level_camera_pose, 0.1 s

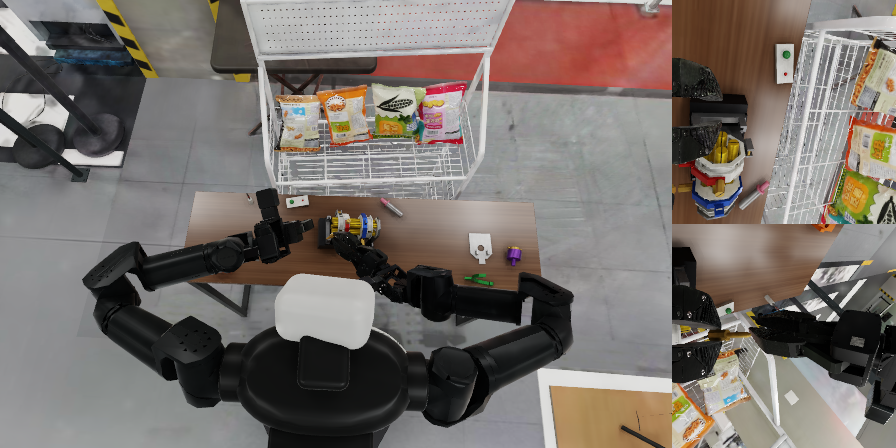R -7 1126 378, -70 22 67, 34 -73 59, 12. L -99 1141 426, 30 82 49, 94 -35 1, 20. Camera 1327, -1 94 35, 100 1 0
R498782344430522567534427559012 L475785356530582549594465501020

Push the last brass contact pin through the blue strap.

R502780351426526562519420557000
